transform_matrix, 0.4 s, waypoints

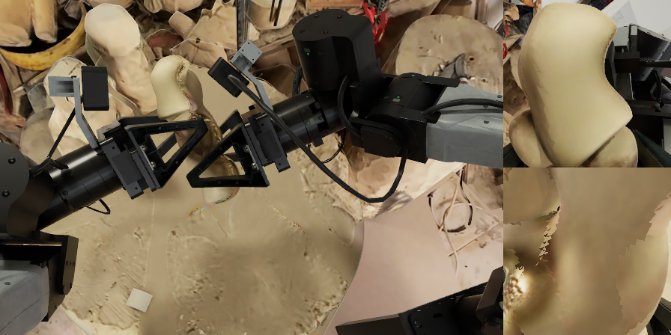R 270 59 203, -8 94 -33, 60 -22 -77, 92. L 308 69 228, 26 -96 9, -62 -9 78, 63. Camera 86 119 615, 36 -25 -90, -29 -95 14
right matrix: 0.797 0.600 -0.077 0.270 0.258 -0.221 0.941 0.059 0.547 -0.769 -0.330 0.203; gripper: 0.092
left matrix: 0.740 -0.622 0.256 0.308 0.254 -0.094 -0.963 0.069 0.623 0.777 0.088 0.228; gripper: 0.063

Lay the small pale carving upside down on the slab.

right matrix: 0.797 0.598 -0.078 0.271 0.262 -0.227 0.938 0.058 0.544 -0.769 -0.337 0.202; gripper: 0.032
left matrix: 0.740 -0.621 0.259 0.309 0.256 -0.096 -0.962 0.069 0.622 0.778 0.089 0.228; gripper: 0.023
